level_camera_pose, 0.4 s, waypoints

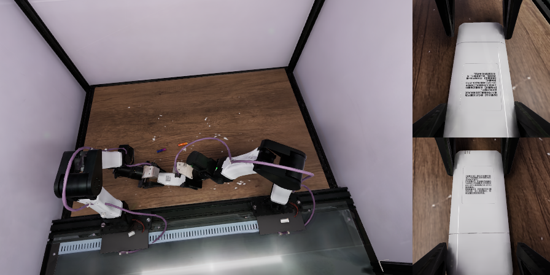R -119 897 285, -69 73 6, 6 -2 100, 59. L -216 906 289, 83 56 -5, -7 2 -100, 53. Camera 921, -2 88 48, 100 2 0
R470724321431573506506498600059 L446726322583556495493502400053

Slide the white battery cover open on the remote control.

R475724320432573505506499600040 L445728321581558494493500400012
